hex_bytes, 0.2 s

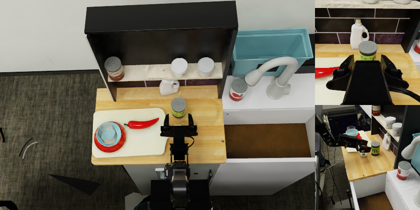R 1 883 325, 0 34 94, 100 -1 0, 55. Camera 937, -6 92 39, 100 7 0

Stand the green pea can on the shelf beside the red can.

7F98088568007F2800000
